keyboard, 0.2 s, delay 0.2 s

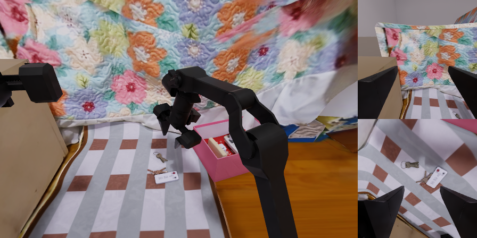R -28 424 518, -27 96 11, 61 25 -75, 62. L -303 124 359, -12 -4 99, 99 1 12, 86. Camera 569, 0 55 84, 100 0 0

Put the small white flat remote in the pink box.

R> d5 f38 s15 k6 e9 l1
